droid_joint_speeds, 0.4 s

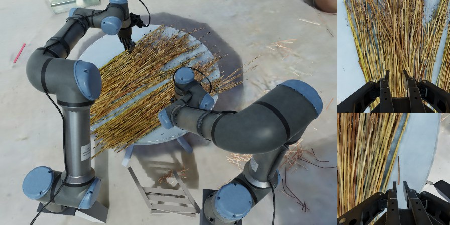R joints -49 -101 -124 -44 90 74, 431 -146 53, 0 0 -100, -55 -83 0, 16. L joints -94 -130 -62 -78 90 39, 747 167 159, 0 0 -100, -69 -72 0, 30. Camera -173 -137 1090, 51 4 -86, 9 -100 0

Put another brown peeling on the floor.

[-0.01, -0.18, -0.06, 0.24, 0.00, -0.01, 0.81, 0.00, 0.00, 0.00, 0.00, 0.00, 0.00, 0.65]
